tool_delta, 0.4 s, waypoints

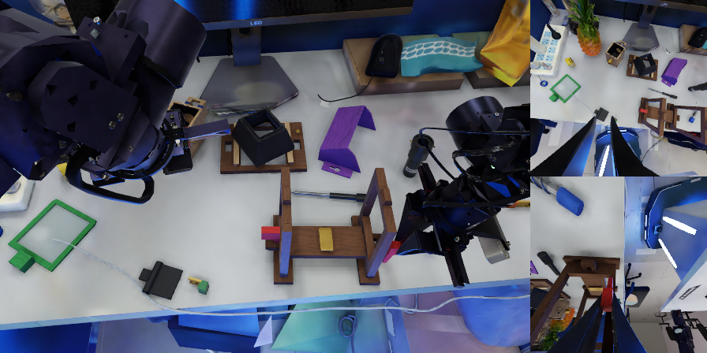R 186 508 267, -39 92 0, 2 1 -100, 12. L -125 343 292, -12 82 56, 97 -1 22, 21. Camera 607, 0 80 61, 100 0 0

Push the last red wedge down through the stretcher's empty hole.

R503476505501501501488 L500501500500499499500
